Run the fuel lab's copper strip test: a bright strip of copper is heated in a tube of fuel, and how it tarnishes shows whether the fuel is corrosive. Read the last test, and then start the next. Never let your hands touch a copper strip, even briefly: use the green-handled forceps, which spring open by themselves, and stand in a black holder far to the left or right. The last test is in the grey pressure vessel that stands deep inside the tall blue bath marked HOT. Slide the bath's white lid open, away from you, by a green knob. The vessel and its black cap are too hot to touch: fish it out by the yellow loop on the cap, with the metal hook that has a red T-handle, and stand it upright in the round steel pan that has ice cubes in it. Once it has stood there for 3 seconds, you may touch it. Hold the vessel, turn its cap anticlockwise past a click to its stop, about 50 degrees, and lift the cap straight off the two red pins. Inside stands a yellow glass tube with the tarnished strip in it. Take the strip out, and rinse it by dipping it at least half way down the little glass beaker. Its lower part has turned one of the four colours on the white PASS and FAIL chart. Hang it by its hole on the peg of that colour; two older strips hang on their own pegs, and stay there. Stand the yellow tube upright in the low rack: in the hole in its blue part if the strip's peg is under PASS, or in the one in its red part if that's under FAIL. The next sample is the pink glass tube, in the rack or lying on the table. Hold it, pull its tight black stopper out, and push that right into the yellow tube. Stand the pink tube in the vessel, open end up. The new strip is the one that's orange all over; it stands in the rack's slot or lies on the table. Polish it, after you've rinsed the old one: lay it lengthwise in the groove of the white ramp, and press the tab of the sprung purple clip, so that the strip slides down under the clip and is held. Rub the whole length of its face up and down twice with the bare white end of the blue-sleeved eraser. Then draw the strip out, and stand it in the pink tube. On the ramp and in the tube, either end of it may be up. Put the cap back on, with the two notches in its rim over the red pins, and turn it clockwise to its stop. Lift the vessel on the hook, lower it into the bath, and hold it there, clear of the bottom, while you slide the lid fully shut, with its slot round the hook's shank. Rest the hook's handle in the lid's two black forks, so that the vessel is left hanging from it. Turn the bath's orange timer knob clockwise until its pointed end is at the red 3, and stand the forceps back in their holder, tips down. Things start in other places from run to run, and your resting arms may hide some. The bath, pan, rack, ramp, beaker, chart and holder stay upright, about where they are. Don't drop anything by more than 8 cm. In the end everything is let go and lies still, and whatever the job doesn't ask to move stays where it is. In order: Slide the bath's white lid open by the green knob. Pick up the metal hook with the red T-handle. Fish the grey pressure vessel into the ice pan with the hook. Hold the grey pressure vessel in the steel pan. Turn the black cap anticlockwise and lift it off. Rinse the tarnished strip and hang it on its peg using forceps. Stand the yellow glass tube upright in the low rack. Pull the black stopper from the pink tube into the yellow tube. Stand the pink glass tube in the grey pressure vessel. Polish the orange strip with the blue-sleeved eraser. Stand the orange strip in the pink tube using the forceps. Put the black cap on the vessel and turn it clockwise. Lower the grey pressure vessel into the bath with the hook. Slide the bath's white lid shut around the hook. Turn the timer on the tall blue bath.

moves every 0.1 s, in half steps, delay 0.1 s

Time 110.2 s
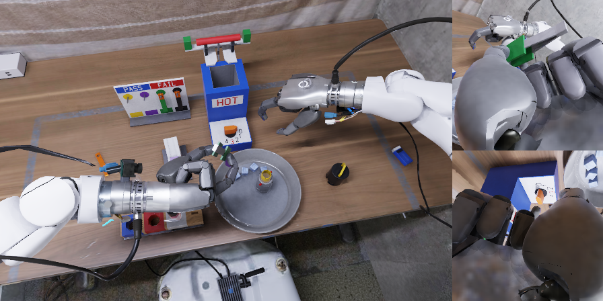C563 R530659349459590483567517428039e612609264 L495624312548495588588502452018e387589216

L368512494491454502490
L368514494491452502490
L353518497491448502490e525516358
L314524498489436504490e537542330
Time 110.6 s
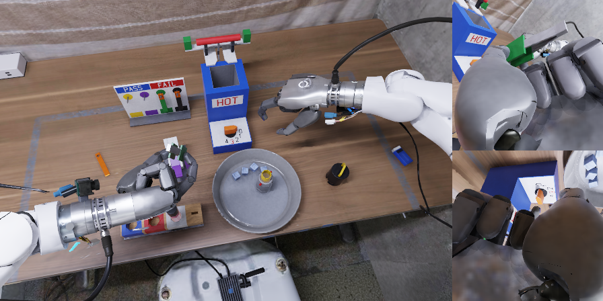C563 R530659349459590483567517428039e612609264 L477626312527499596596501473018e384581201

L285532498489432504490e545558320
L252540499487426503490e550560316
L251550497489430506490e549550331
L266556492488438508490e544538354
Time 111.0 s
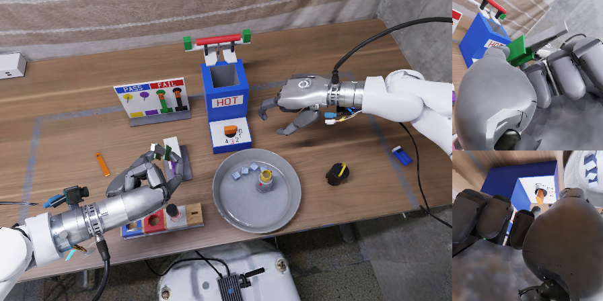C563 R530659349459590483567517428039e612609264 L464629314509501600600499491018e388589187

L312548488488454508490e532518392
L388528488492474507490
L466504495500492502490
hold
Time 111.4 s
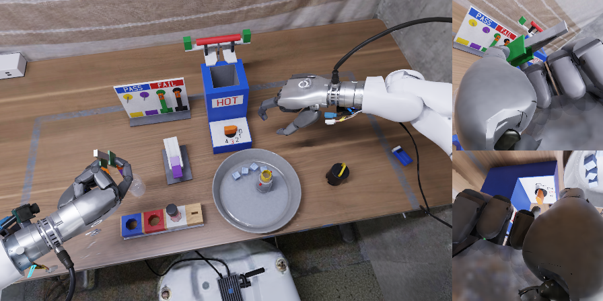C563 R530659349459590483567517428039e612609264 L440635313489505599599502511018e392593174

hold
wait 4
L509524498
L517548498
L513570497
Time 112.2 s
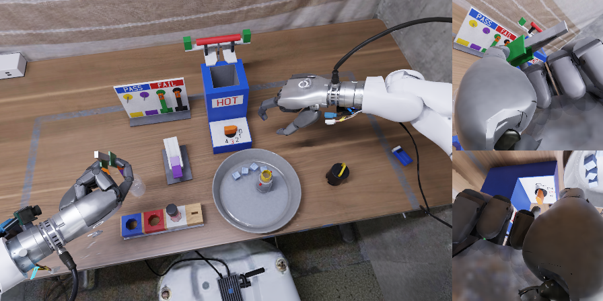C563 R530659349459590483567517428039e612609264 L441638312488504599599502512018e392594174

L504574499
L500560500e513540505
L498542502e514536501
L500518502
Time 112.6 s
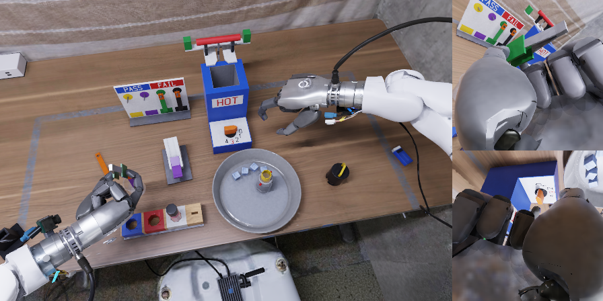C563 R530659349459590483567517428039e612609264 L443650312489505599599502511018e394599176

L497506503
hold
hold
hold
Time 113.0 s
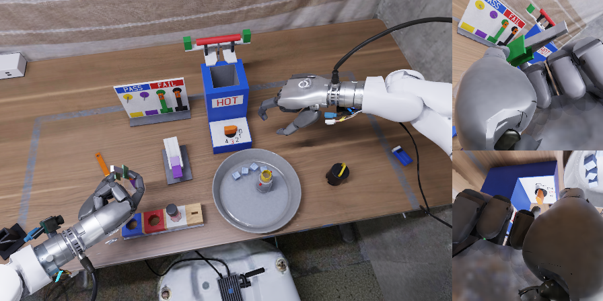C563 R530659349459590483567517428039e612609264 L443651312488505599599502511018e394600176

hold
L500488500
L500474500
L500440500
L500414500
L497416532
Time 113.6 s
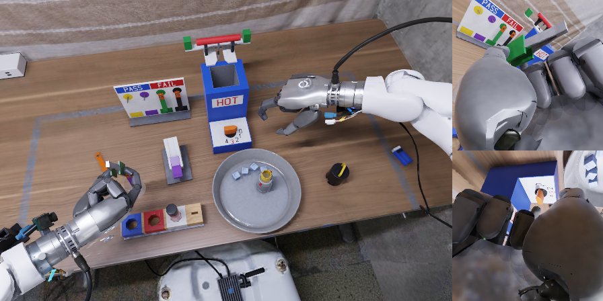C563 R530659349459590483567517428039e612609264 L442642312488506599599501512018e393597177

L493434562
L490474604504502501490e486526591
L492510631504500499490e504566615
L501538646503500495490
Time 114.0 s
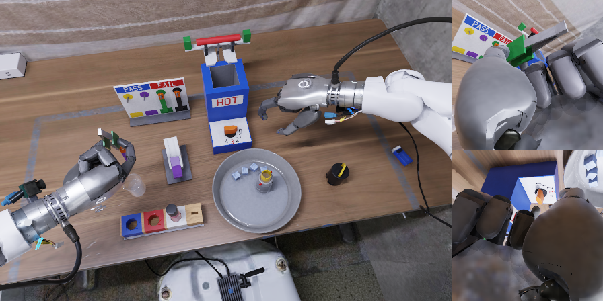C563 R530659349459590483567517428039e612609264 L440636329488504599599501512018e392600189

L512542652503500495490
L518542641
L519536627503500495490
L520522588
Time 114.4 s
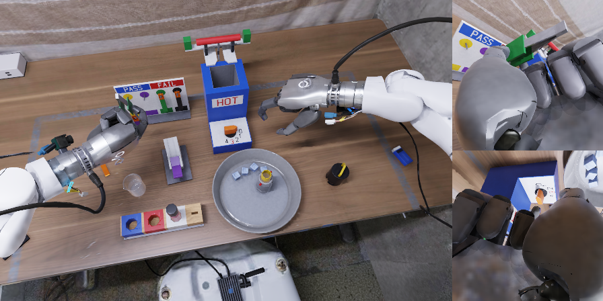C563 R530659349459590483567517428039e612609264 L443644356489502599599498511018e399614211

L519510553
L511500523
L504500509
hold
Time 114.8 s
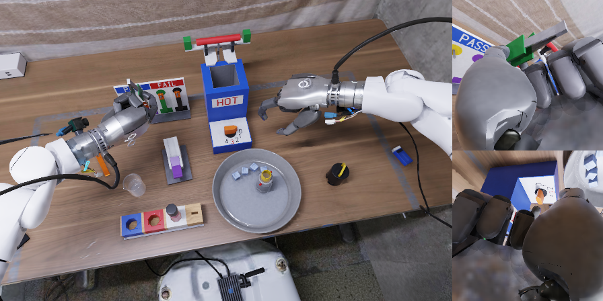C563 R530659349459590483567517428039e612609264 L446645362489502599599497511018e404617220

hold
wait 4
R492488498502498502500 L499498504
R484476497501496504500 L498496510
R449464491506490511500 L497498512
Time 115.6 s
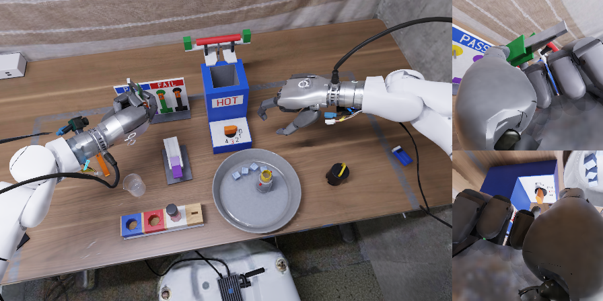C563 R528657349458589483568518428039e610610265 L445645363489502599599497511018e404617220

R419460486509484516500 L496502509
R388466478513474525500 L496504507
R376472479516470532500 L496504509
R370482478513470534500 L498504508
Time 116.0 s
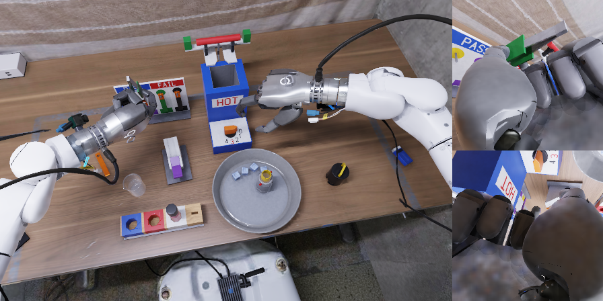C563 R512651346449585484573532440039e604612269 L445646365489502599599497511018e405617222

R367484479513470534500 L498506508
R377494481512474529500e421492554 L498504510
R389502484509478524500e430482550 L498504510
R431520489505486513500 L498504510
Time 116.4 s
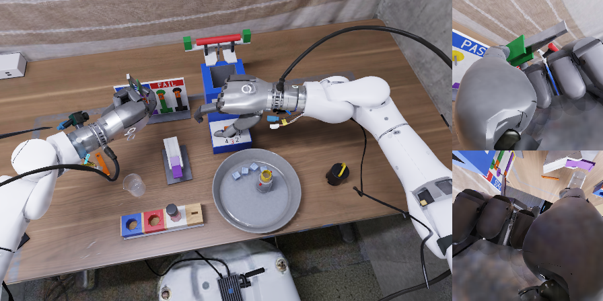C563 R486650342435574480574555461039e587614279 L445646367489502599599497511018e406617224

R459522491500492508500 L498502510
R485514501 L499502506
R494504501
hold
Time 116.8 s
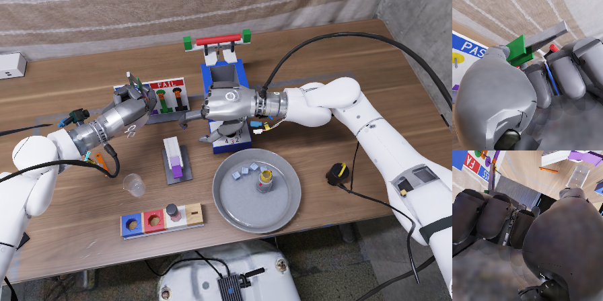C563 R480653340433571478573557463039e582613282 L444646368489502599599497511018e406617225

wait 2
R502492498502508500500 L499502504
R505484495506514501500 L498502508
R516478483513530505500 L499502506
R522472474517542508500
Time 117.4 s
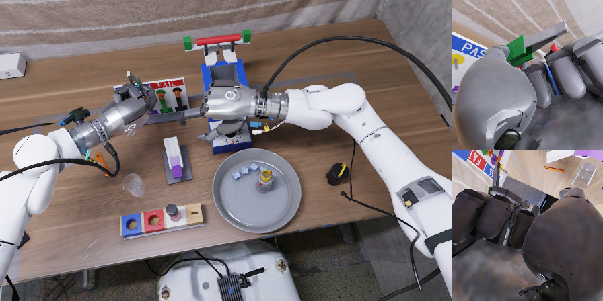C563 R480649341430571489568560458039e588619271 L444646369489502599599497511018e407617226

R530476457519552508500 L500502500500500500514
R531476453522556511500 L500502500500500500510
R529478449522558513500e533550311 L500500500500500500507
R528478449519558514500e505538319
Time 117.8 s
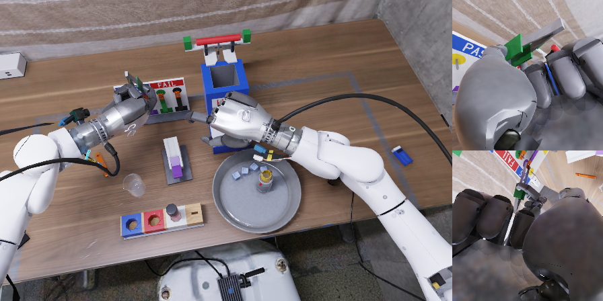C563 R485645337429566523548570447039e597632243 L444647369489502599599497511024e407617226

R524482444520558512500 L501490496
R524484446519558514500 L501484494
R523492443517552516500 L494462478498498500500
R522504445513548515500 L487444464497496497500e457470462
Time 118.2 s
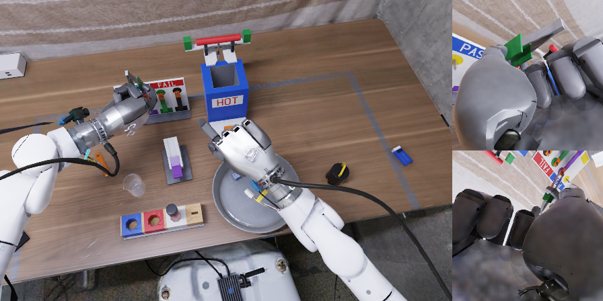C563 R492641330443554562520582447039e592638211 L444645368489503599599497511024e405616225

R513518460508534510500 L446474456485488495500e451462451
R504528474503520507500 L409522449473482492500
R502520490499510504500 L388558451464474488500
R499510496 L389562457460470487500
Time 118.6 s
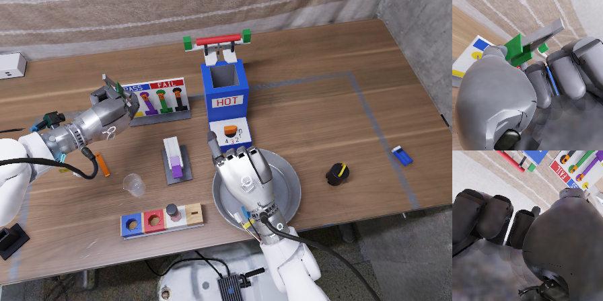C563 R495643324455546576503586450039e581638196 L429646358478521595597493525024e397610217

L394568463460468487500
L397570465460468487500
L407576467466474488500
L418572472473478490500
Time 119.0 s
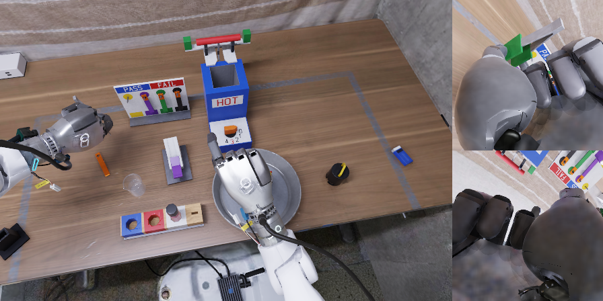C563 R494643324455546577502586450039e580638196 L411661351463549579589494545024e395607214

L449554481483486494500e496492507
L474538488491492496500e497494505
L491518496
L494508499
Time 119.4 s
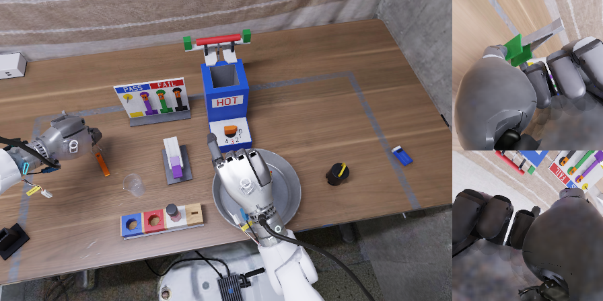C563 R494643324455546576502586449039e580638195 L404669348460557572585495552024e394606215

hold
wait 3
L500504500499500506500
L503512497497500512500
L507516495498500508500
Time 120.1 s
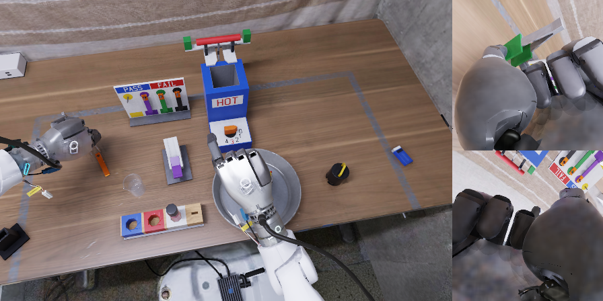C563 R494643324455546576502586449039e580638195 L403670348457555571585498552024e395607215

L507518495
L503516495
L503514495
L501508496
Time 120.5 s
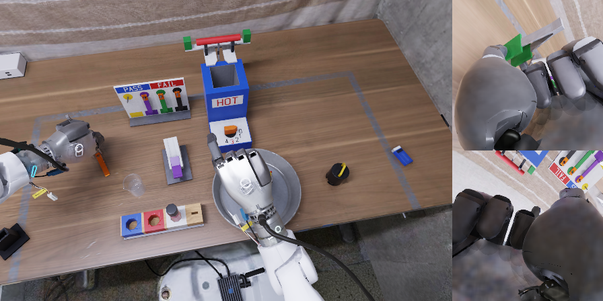C563 R494643324455546576502586449039e580638195 L404672347457555572585499552024e395607215

L500506498
L500504498500500500483
L500502498500502500483
L500502498500502500492
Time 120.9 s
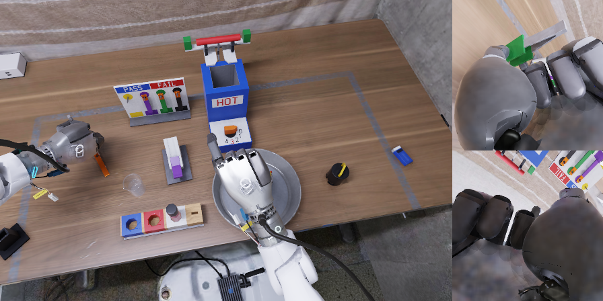C563 R494643324455546576502586449039e580638195 L404672347457555572585499552019e395607215

L500502500500500502492
L500502500500500502492
hold
hold
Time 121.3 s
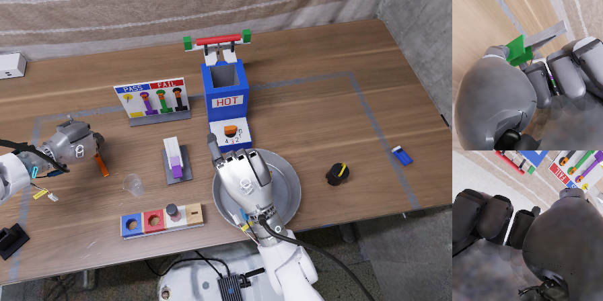C563 R494643324455546576502586449039e580638195 L404672347457555572585499552019e395607215

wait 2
L500492498
L500482498
L500460500
L497442503
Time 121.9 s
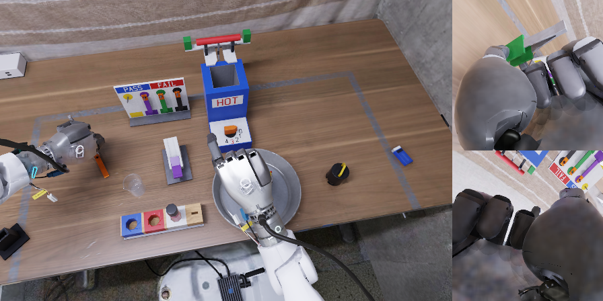C563 R494643324455546576502586449039e580638195 L405671346457556571586500552019e394606214

L497454505
L496476507
L497492503
L497494503
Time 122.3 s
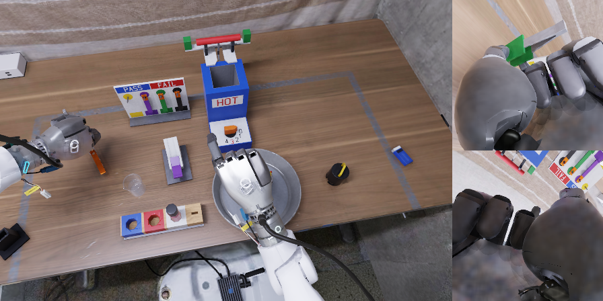C563 R494643324455546576502586449039e580638195 L405666347457555572586500552019e393604214

L497494503
L497494503
L499494504
L499494504
L500496502
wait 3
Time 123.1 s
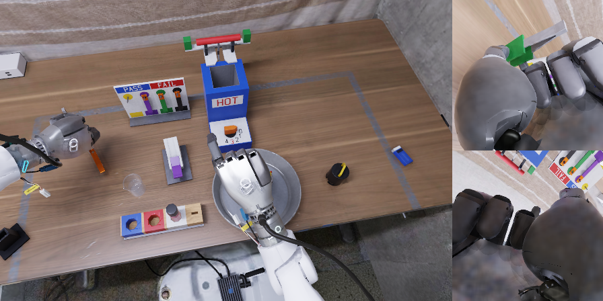C563 R494643324455546576502586449039e580638195 L404665347457555572586500552019e393604214

hold
L508488500502500502490
L515478497503502505490
L547460492510506512490
L572452487512510519490
L610448483521518525490
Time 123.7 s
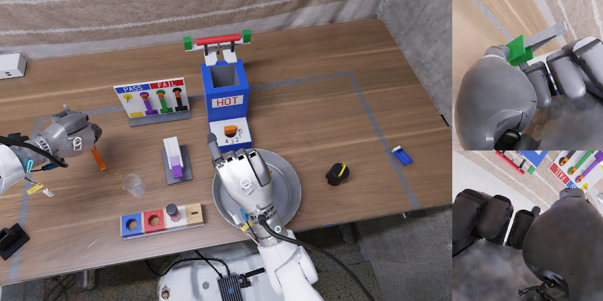C563 R494643324455546576502586449039e580638195 L412657346455547576587504550019e392603210

L621450481529522529490
L634460476534526524490
L637466474535528518490
L637476472535526510490
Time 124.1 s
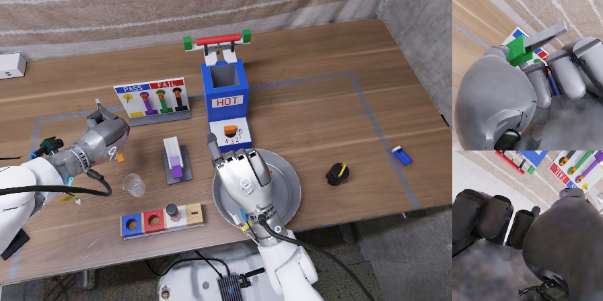C563 R494643324455546576502586449039e580638195 L431647345459521589591510539019e392604205

L635480474534526503490
L627494479527522498490e519532496
L614502484520518494490e523536507
L582512491511512494490
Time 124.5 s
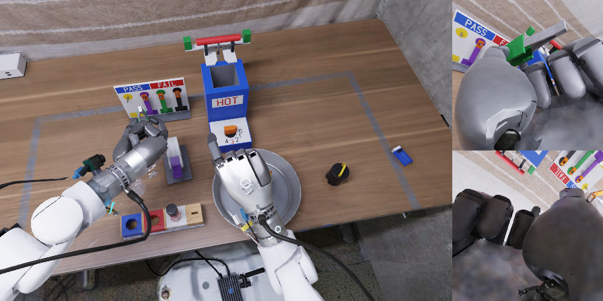C563 R494643324455546576502586449039e580638195 L456642341474499597596505526019e395610203

L547522498507508495490
L518520502
L506512501
hold
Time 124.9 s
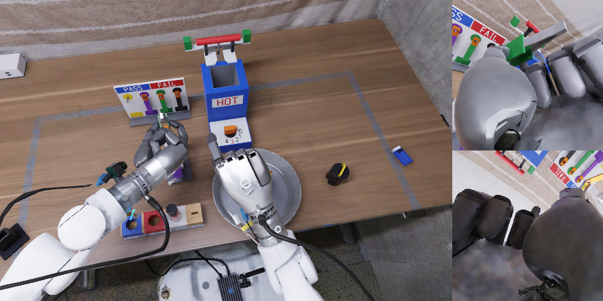C563 R494643324455546576502586449039e580638195 L465645341479494598598501522018e399615204

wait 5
L502514502
L505528505498502502490
L500528508
L493516513
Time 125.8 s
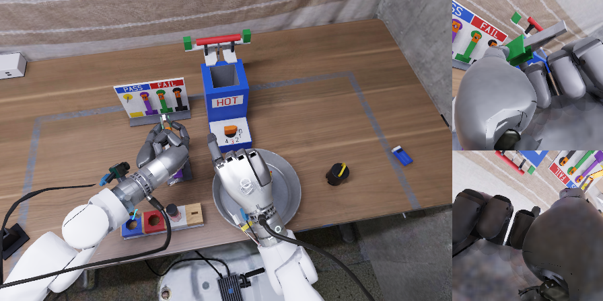C563 R494643324455546576502586449039e580638195 L465648341479495598598502521018e400616205

L491506512
L492506508
L497504503e494490509
Le492490508
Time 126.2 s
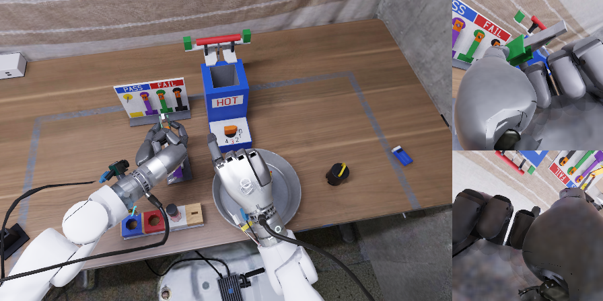C563 R494643324455546576502586449039e580638195 L464650343480495598598502521018e400616206

L500502500500500500514
L500500500500500500510
L498500502500498500507
hold
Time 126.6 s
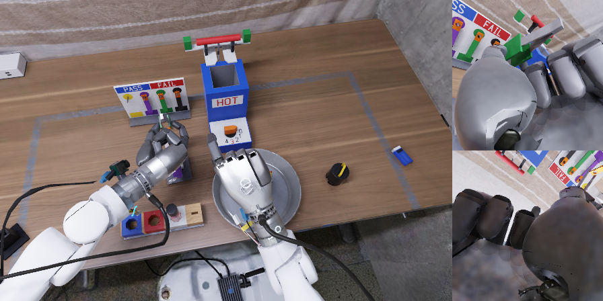C563 R494643324455546576502586449039e580638195 L464650344480495598598502521024e399615207

hold
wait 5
R512492501495494497500 L501492494
R523484499487490495500 L502484490
R551492501473478490500 L486466470
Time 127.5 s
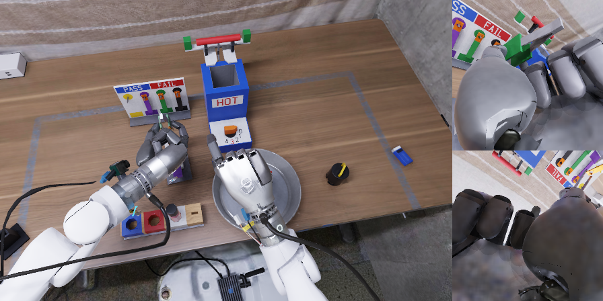C563 R496643324453551572505583445039e586636197 L464648343479495598598502521024e397613205

R569506501462468488500 L467452452
R581512505459462481500 L428464435
R576514508458460478500 L399482427
R573518512456460476500 L377504426
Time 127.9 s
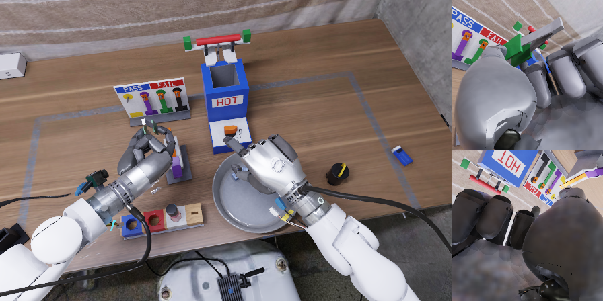C563 R507649321442574535528558424039e606629207 L452641331479495598598501521024e391599197

R574522518456460478500 L375510428
R573530520456460478500 L373518427497498503500
R573540522454460478500 L375522428495496503500
R567548521456462478500 L366518422491484496500e524502389
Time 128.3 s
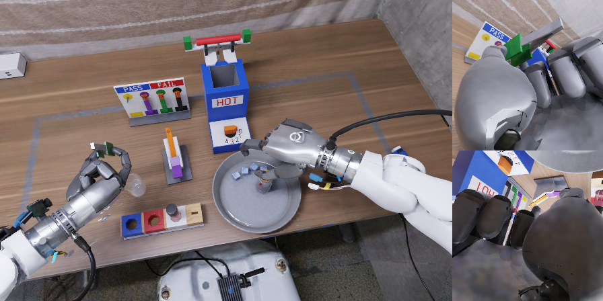C563 R519655320447584488557525422039e619617231 L432643319479496598598501522024e387583187

R562560516457464480500 L343514415488474491500e537524357
R541554511468474485500 L318514405481458486500e549524339
R523546509480484489500 L302516402475448484500e551506349
R505522503491492496500 L325514409475448484500
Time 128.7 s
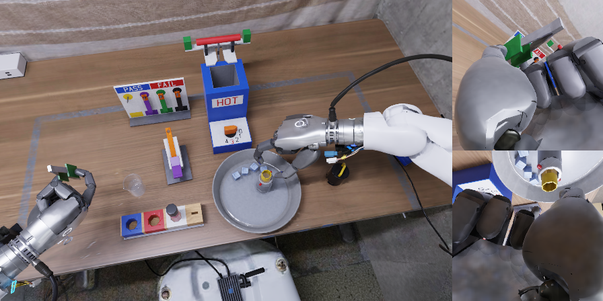C563 R527665321461583460573501431039e618610252 L405648304458510590591496542024e392585168

R500508502 L363508425479454485500
L381514433480460488500
L379518435480462488500
L388526441486472491500
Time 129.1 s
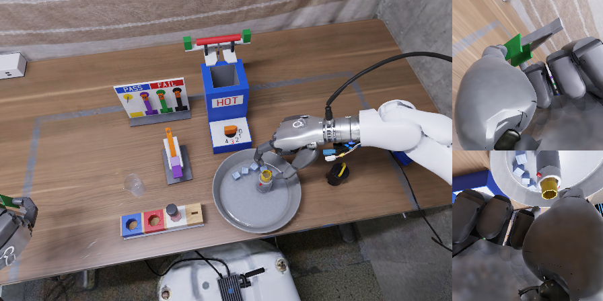C563 R527666321462582458573500432039e617610255 L380652290436529571573495568024e398583154

L393530446491480496500
L423532459495488497500
L448524474498494500500
L477512491
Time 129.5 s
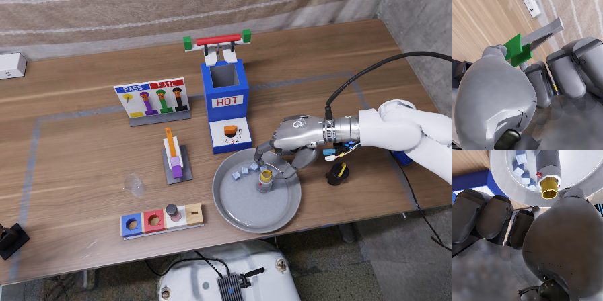C563 R527666321462582458573500432039e617610255 L365657282431534564567496574024e400583151

L491506496
hold
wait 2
R497514497 L503500503497500505500
R493530496 L507502504496500509500
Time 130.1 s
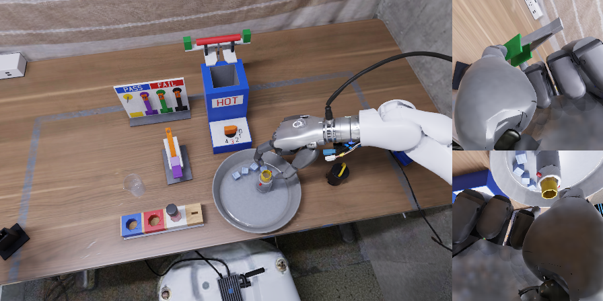C563 R527666321462583459574500432039e616611255 L364658282430533563566498575024e400583152

R491534494 L507504506498500508500
R493528494 L502508502
R495518495 L498512502
R497512495 L495510503
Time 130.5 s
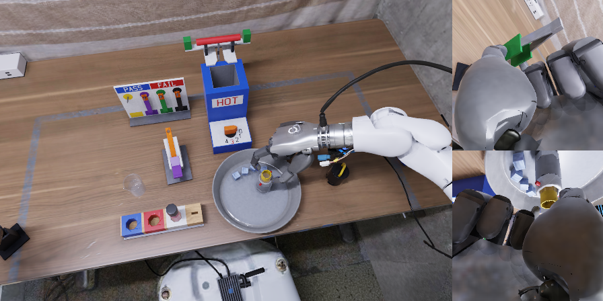C563 R526671320462583459574500432039e615613255 L365659282429531563566500575024e399583152

R498506498500500502472 L496510501
R500504500500500502472 L498510500
R502502500500500500489 L498512500
R502502500500500500493 L500510500
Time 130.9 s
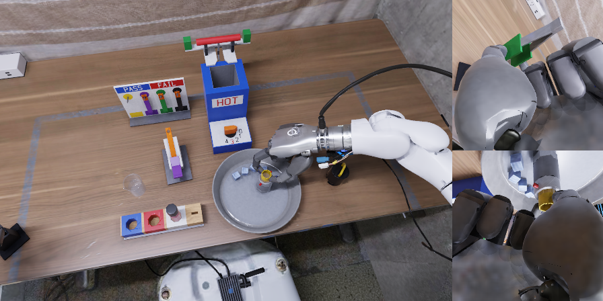C563 R525672320461582458574501433022e614614255 L364661283429531563566500575024e399584153

R502502500500500500493 L500506500
R502502500500500500493
hold
hold
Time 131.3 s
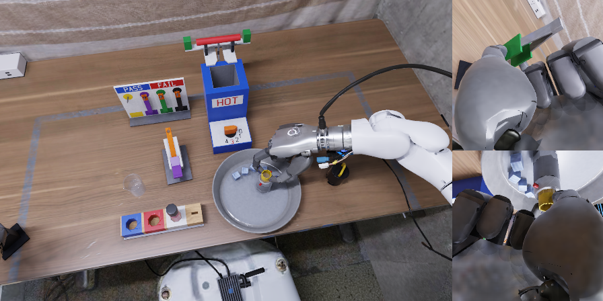C563 R525672320461582458574501433022e614614255 L365662282429532563566501575024e399585154

R502494500 L498522500
R500484500 L498546500
R500460500 L498548498
R500440500 L500534498
R500426502 L500514500498500500517
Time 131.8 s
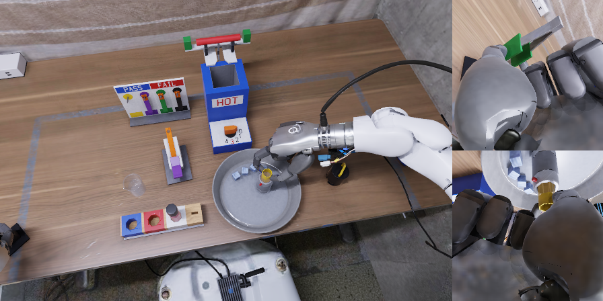C563 R525666320461582458574500432022e617611255 L364669282429531563566501575024e398587156

R500420502 L500506500498500500517
R475404493 L500502500500500500509
R454392486502498498490
R417402470502494500490 L511494488
